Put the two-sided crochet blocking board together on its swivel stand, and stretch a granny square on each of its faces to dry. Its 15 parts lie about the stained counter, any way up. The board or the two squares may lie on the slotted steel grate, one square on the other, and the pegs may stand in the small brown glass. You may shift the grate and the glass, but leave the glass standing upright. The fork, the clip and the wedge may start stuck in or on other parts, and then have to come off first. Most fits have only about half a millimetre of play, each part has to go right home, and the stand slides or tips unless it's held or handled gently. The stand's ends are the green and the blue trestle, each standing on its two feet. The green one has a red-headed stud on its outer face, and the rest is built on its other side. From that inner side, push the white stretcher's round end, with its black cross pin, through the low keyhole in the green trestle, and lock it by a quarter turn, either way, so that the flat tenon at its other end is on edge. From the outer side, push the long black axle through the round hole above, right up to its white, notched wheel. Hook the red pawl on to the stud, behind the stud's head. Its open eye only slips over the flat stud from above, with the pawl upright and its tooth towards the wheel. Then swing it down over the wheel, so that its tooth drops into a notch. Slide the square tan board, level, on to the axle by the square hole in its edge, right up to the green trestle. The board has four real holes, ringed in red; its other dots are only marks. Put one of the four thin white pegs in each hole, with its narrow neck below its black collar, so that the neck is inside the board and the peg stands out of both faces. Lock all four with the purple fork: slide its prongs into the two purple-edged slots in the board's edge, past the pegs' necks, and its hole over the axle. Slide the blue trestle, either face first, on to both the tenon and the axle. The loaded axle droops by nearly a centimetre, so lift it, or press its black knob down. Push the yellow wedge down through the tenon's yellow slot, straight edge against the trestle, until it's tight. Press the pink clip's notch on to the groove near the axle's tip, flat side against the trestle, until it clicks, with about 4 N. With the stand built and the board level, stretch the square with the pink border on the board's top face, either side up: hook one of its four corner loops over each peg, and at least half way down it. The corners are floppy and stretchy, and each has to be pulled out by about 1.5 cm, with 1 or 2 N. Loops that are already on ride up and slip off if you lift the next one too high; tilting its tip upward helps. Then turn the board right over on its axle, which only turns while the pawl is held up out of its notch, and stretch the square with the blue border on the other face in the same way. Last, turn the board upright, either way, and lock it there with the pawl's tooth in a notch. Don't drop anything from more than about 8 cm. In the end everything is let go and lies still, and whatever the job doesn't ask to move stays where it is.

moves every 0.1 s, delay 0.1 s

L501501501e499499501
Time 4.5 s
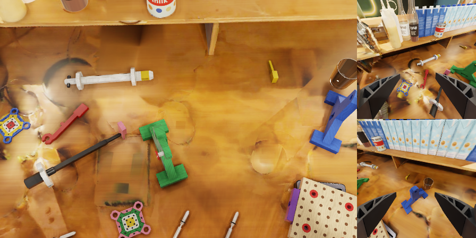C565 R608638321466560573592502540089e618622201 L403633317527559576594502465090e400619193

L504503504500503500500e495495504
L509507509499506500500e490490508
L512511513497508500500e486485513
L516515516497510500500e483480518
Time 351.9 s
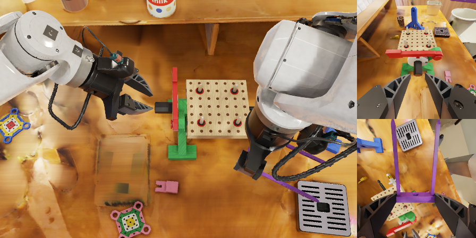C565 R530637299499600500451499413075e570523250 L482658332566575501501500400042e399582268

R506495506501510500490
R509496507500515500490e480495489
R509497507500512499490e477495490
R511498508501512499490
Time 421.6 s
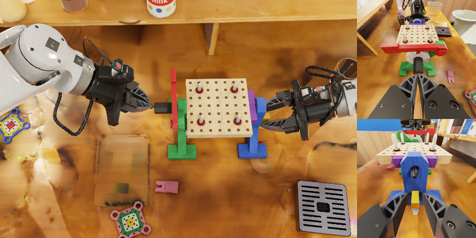C565 R548681333413549500500500600031e609589281 L482664332569573501503499400006e399585269

L502501499
L502500500
L503500500
L503500500
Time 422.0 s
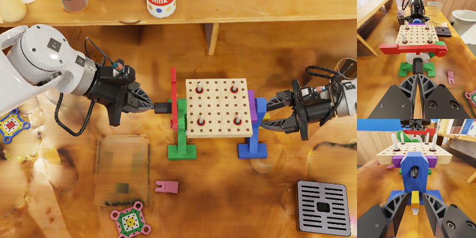C565 R548681333413549500500500600031e609589281 L483664332569573501502499400006e399585269

L502500499
hold
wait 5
L492495500
L486492500
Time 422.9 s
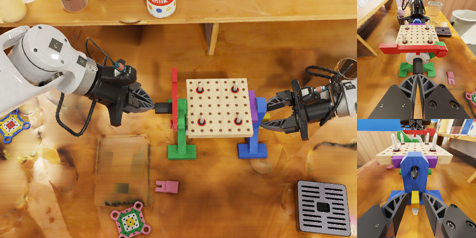C565 R548681333413549500500500600031e609589281 L483664332569572500502499400006e399585269

L483491502
L487495503
L488496503
L488497502
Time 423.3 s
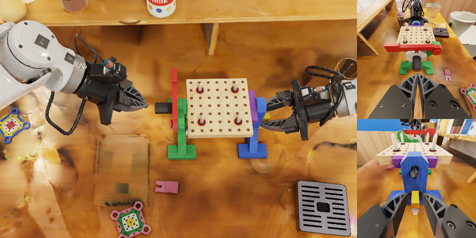C565 R548681333413549500500500600031e609589281 L479661332569572500502499400006e398584267

L489496503
L491497502
L492498502
L492498502
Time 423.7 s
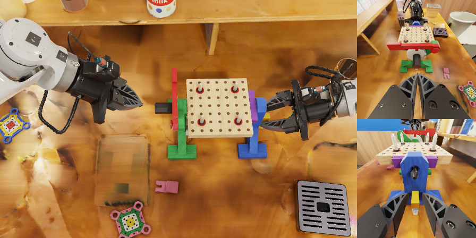C565 R548681333413549500500500600031e609589281 L476659331569572500502498400006e397584265

L492498502
L492498502
L493499502
L495500502
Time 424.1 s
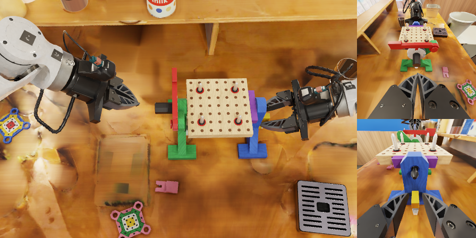C565 R548681333413549500500500600031e609589281 L474658331569572500502499400006e396584264

L496501502
L496501502
L496501502
L497501502
L497501502
hold
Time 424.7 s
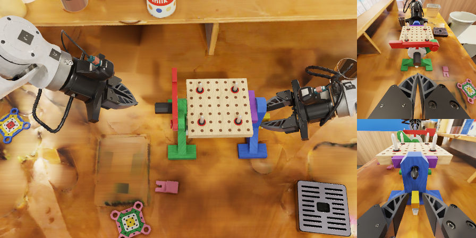C565 R548681333413549500500500600031e609589281 L474658332569572501502499400006e396584264

hold
hold
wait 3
R505497500
R511495500
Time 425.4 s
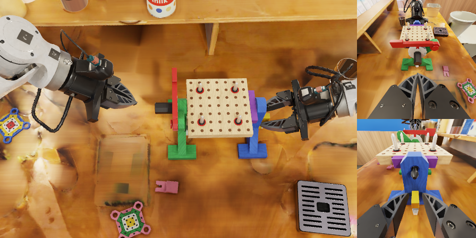C565 R548681333413549499499500600031e609589280 L473659332569572501502499400006e396583264

R514493501
R514493501
R509495502
R513489501
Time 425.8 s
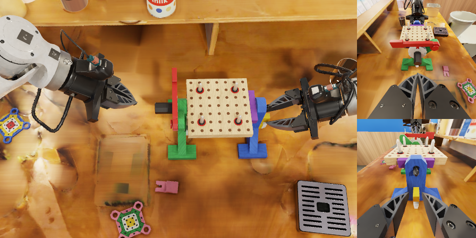C565 R553678333413549499499500600031e611588278 L473659332569572501502499400006e396583264

R518481501
R516469502500501500515
R509462501500501500515
R503455501501500501508
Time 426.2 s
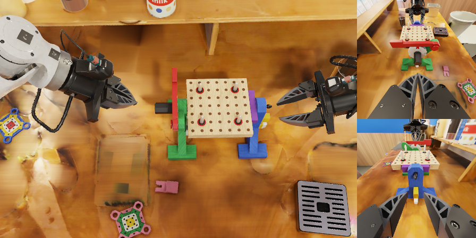C565 R558669333413549499500501600041e614584274 L473659332569572501502499400006e396583264

R501453500
R500471500
R500490500
R500501498
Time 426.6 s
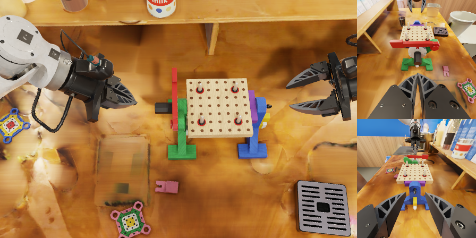C565 R559655333412548500500500600045e618578268 L473659332569572501502499400006e396583264

hold
R493497502e498498502
R474487509500500501500e493492508
R446473515500500502500e484483515
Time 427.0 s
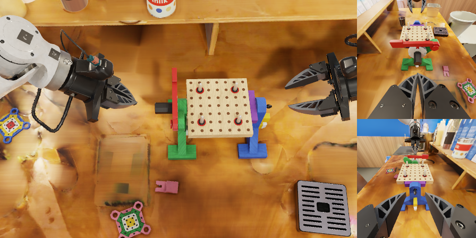C565 R556654334412548500500500600045e617576269 L473659332569572501502499400006e396583264

R421461514500499502500e475473521
R404458505498498500500e466465523
R396463490496498497500e458460522
R396475472496498492500e451455517
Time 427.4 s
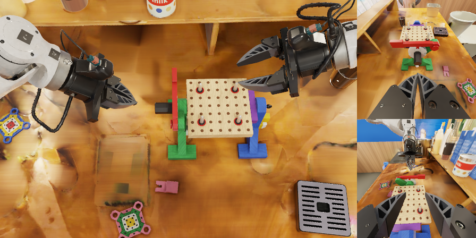C565 R525640339412547501502503600045e606566276 L473659332569572501502499400006e396583264

R406492454495497485500e445453511
R425511440495497479500e440454504
R450528432496498474500e438456496
R478542430499499470500e438461489
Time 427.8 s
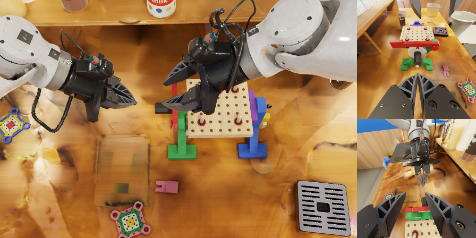C565 R493637326422562497504509600045e587550281 L473659332569572501502499400006e396583264

R504547436501499468500e442468485
R523545444503499469500e448475483
R533537458504499472500e456482483
R533527469503499478500e467488486
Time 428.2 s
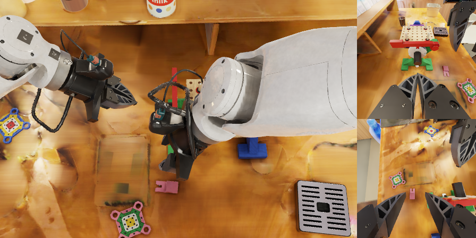C565 R494656299460592499509505599045e563536275 L473659332569572501502499400006e396583264

R522515483503499487500e480493491
R509505493501499495500e492497496
R502501498
hold
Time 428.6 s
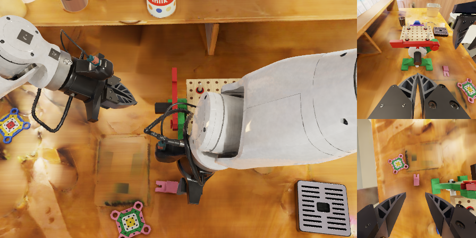C565 R501662293475597501509501600045e555533272 L473659332569572501502499400006e396583264

hold
hold
R500506500
R500512500
R500516499
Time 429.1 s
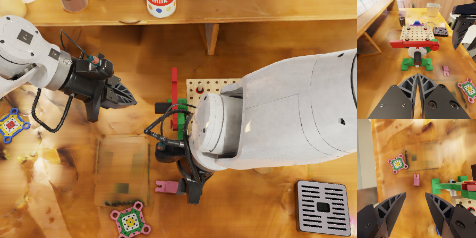C565 R501663293475597502509501600045e554534273 L473659332569572501502499400006e396583264

R500516500
R501515500
R501514500
R500512500
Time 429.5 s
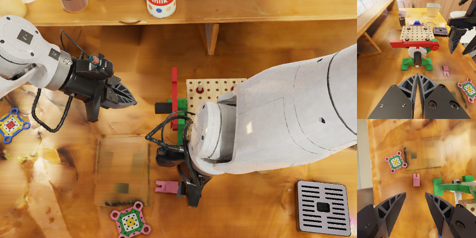C565 R501669293475597501509501600045e552537276 L473659332569572501502499400006e396583264

R500508499
R500508500
R500509500
R501509500
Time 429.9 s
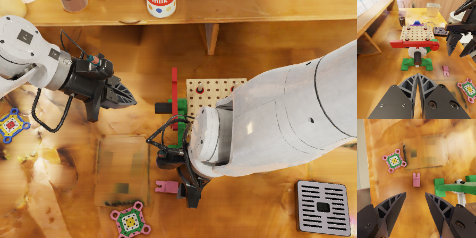C565 R501673293475597501509501600045e550540279 L473659332569572501502499400006e396583264

R500508500
R500508500
R500507499
R500506499
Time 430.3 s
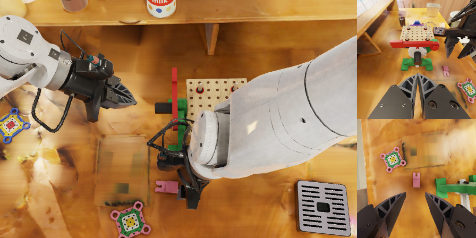C565 R501676293475597501509501600045e549542280 L473659332569572501502499400006e396583264

R500506500
R500506500
R500505500
R500505500
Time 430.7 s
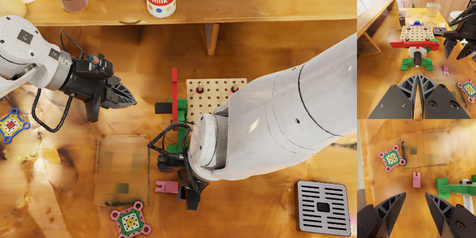C565 R501678293475597501509501600045e548543282 L473659332569572501502499400006e396583264

R500505500
R500506500
R500505500
R500505500
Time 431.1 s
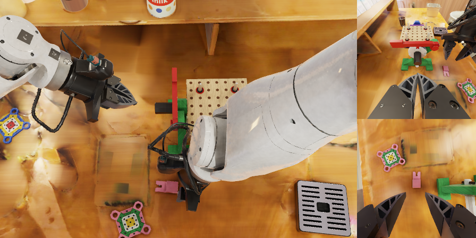C565 R501680293475597501509501600045e548545283 L473659332569572501502499400006e396583264

R500505500
R500506500
R500504500
hold
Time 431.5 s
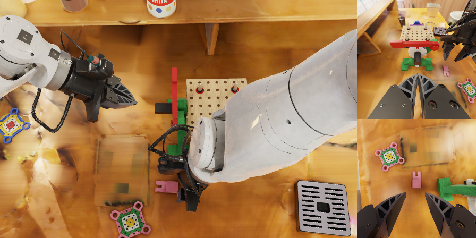C565 R501682293475597501509501600045e547546284 L473659332569572501502499400006e396583264

hold
hold
R497505501
R495509501
R494510501
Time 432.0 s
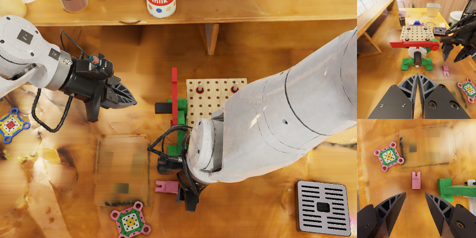C565 R500683293475597501508501600045e546547285 L473659332569572501502499400006e396583264

R494509501
R494509501
R495508500
R496507500
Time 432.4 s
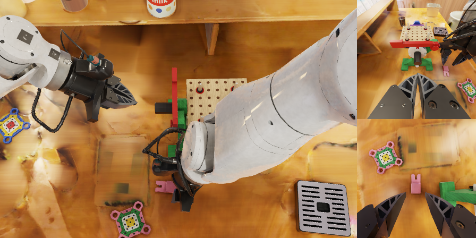C565 R498686294475597501508501600045e544550286 L473659332569572501502499400006e396583264

R496506501
R496506501e504509507
R498504500e506507506
R497503499
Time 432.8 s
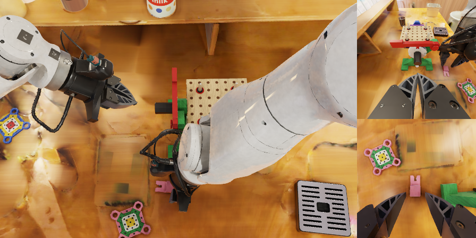C565 R497689294475597502508501600045e543554288 L473659332569572501502499400006e396583264

R497503500
R498504500
R498504499
R499505500
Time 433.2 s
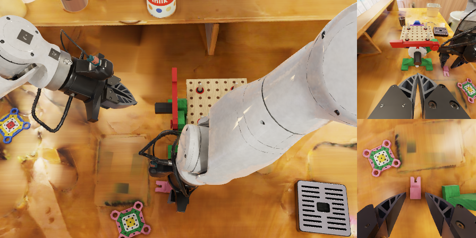C565 R496691294475597501508501600045e543555289 L473659332569572501502499400006e396583264

R498505500e504508505
R499505500e505508505
R497504499
R497504500
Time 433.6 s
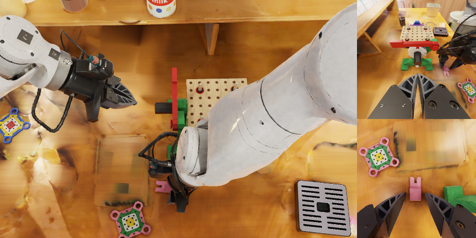C565 R496693294475597501509501600045e544558291 L473659332569572501502499400006e396583264

R498504500
R498504500501500499500
R499503500
R499501498e505504503
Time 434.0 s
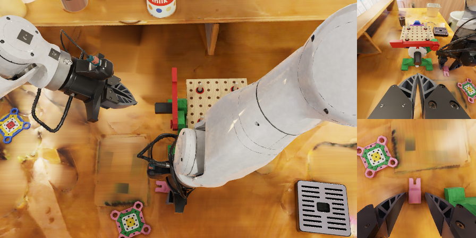C565 R495694294476597502509500600045e543559291 L473659332569572501502499400006e396583264

Re506503503
R498499499
hold
hold
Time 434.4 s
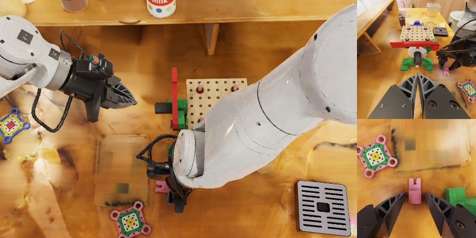C565 R495695294476597503509500600045e544560292 L473659332569572501502499400006e396583264

R499499499499500501460
R499499499499500501460
R500500500500500500469
R500500500500500500475
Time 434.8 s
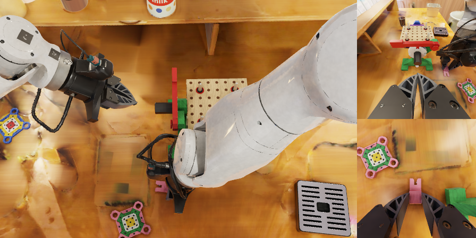C565 R495694294475597502509500600025e545560292 L473659332569572501502499400006e396583264

R500500500500500500475
R500500500500500500475
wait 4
R501485499
R502470498499501500490
R507458493495505502490
R513454488491509503490
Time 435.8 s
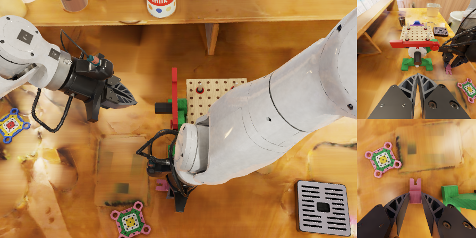C565 R496687293475597500510502599025e549554289 L473659332569572501502499400006e396583264

R517451485489511503490
R518449484489512503490
R519451484489512504490
R519453485489512504490
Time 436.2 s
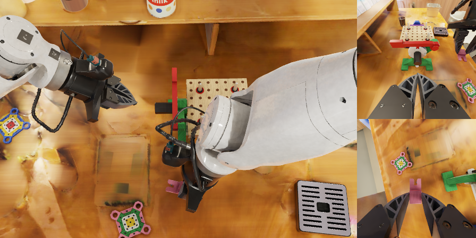C565 R503667287471595489525519595025e564542281 L473659332569572501502499400006e396583264

R520460489489513504490
R519466493489513505490
R519477497488513506490
R519483501489513507490
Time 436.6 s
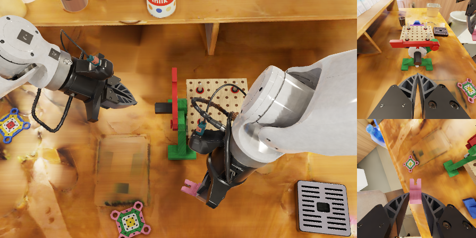C565 R511652282462590479539536585025e581536270 L473659332569572501502499400006e396583264

R517492504490512507490
R514497506492510507490
R513499506493509506490
R513499506492509505490
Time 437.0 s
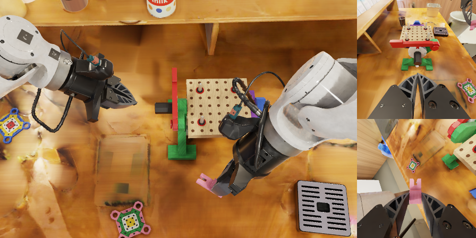C565 R517649283450583474547551572025e593540267 L473659332569572501502499400006e396583264

R513500506492509505490
R513501506493509506490
R513500505493509506490
R513500506492509506490
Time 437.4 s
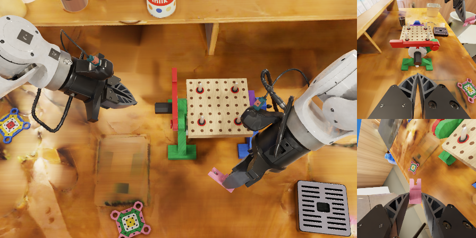C565 R522649285441576472550562561025e600544265 L473659332569572501502499400006e396583264

R513500506493509506490
R513501506494509507490
R513500506494509508490
R512500507494509507490
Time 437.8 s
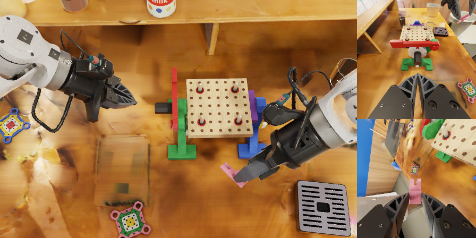C565 R527649287431567473550572548025e607549263 L473659332569572501502499400006e396583264

R513500506494509508490
R513500506494509509490
R513501506495509508490
R512501506495509508490
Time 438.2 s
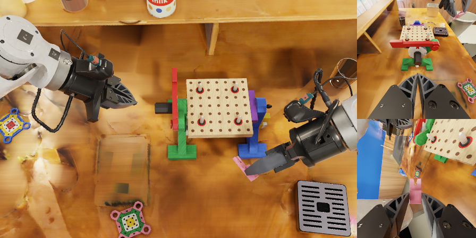C565 R532648290420556477546581536025e613555260 L473659332569572501502499400006e396583264

R513500506495509508490
R513501506495508508490
R512501507495508508490
R512502508495509508490
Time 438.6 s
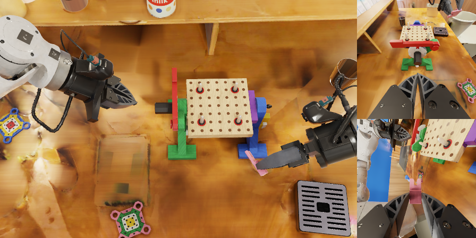C565 R537648292412545483540588525025e618561257 L473659332569572501502499400006e396583264

R512502508496509508490
R510504509496508508490
R509506510497508507490
R508506512497508507490
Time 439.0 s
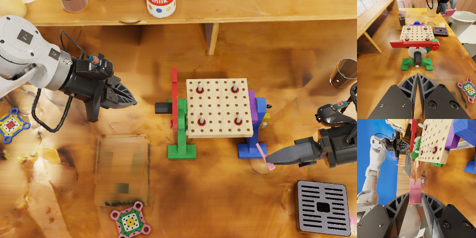C565 R541650295406534491532593515025e621567256 L473659332569572501502499400006e396583264

R506504510497506506490
R505505510498506506490
R505505512499506506490
R505507512498506506490
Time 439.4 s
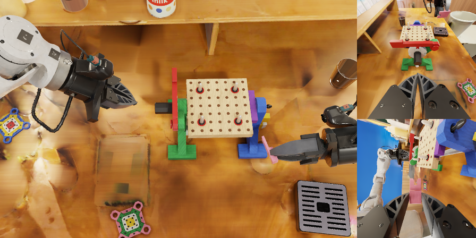C565 R544652299403525499525596509025e623573256 L473659332569572501502499400006e396583264

R505507513499505506490
R505507512499505505490
R504507512499505504490
R503507512499505505490
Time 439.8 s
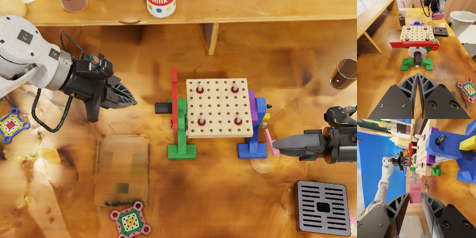C565 R546655304402518506518598506025e623579259 L473659332569572501502499400006e396583264

R503508512499504505490
R503508511499504504490
R503507511499504504490
R502506510499503504490
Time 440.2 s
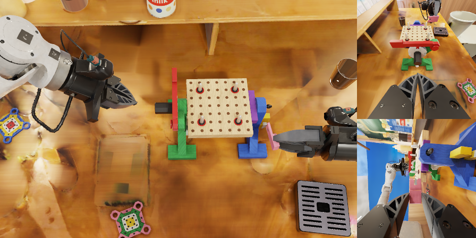C565 R547658309401512512512599504025e622583263 L473659332569572501502499400006e396583264

R502505508500503502490
R501504507500503502490
R502504507499503503490
R501504506499502503490
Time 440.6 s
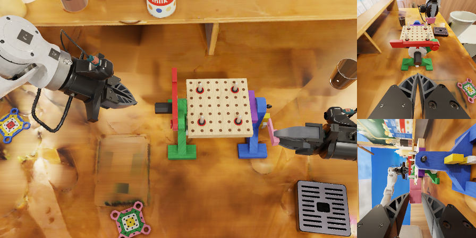C565 R548660312402508516508600502025e621586265 L473659332569572501502499400006e396583264

R501503506e501510499
R501503506500502502490e502510497
R502502506500503502490
R501502505
